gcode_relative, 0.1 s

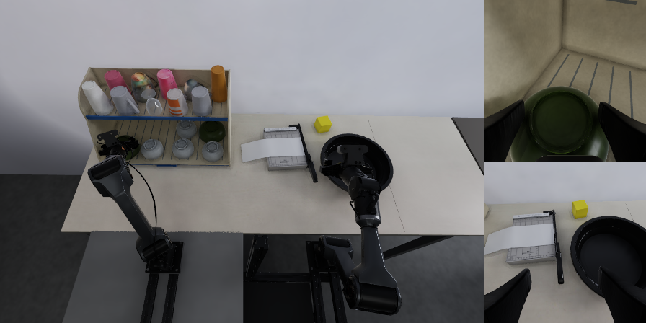R 261 -322 281, 76 -2 -65, -2 -100 0, 80. L 488 566 85, 81 31 -50, 35 -94 0, 87. Camera -181 33 1017, 52 -2 -86, -1 -100 2

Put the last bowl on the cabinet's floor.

T1 G91 G1 X0.0 Y0.0 Z0.0 A0.0 B0.0 C0.0 S80.6
T2 G91 G1 X-4.2 Y-5.6 Z11.3 A0.3 B0.1 C0.4 S87.2
